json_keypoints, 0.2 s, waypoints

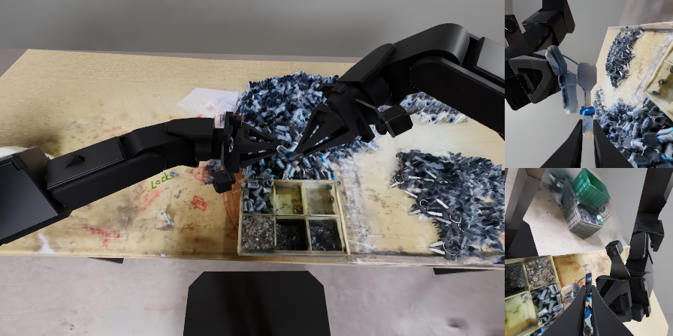R 413 -60 266, -54 74 -40, 35 63 69, 6. L 451 -19 218, 0 -100 -7, -28 7 -96, 11. Base. Camera 216 25 559, 49 -1 -87, -1 -100 1
{"right": {"points": [477.9, -148.2, 313.8, 408.0, -67.8, 257.0, 417.2, -51.4, 274.9]}, "left": {"points": [451.5, 100.8, 227.0, 446.8, -17.7, 203.5, 455.3, -19.9, 232.9]}, "base": [0.0, 0.0, 0.000]}

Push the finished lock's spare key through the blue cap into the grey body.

{"right": {"points": [479.1, -147.4, 313.6, 410.2, -65.3, 258.7, 417.5, -52.3, 272.8]}, "left": {"points": [451.6, 100.8, 227.0, 447.9, -18.0, 206.7, 454.5, -19.7, 229.7]}, "base": [0.0, -0.1, 0.000]}
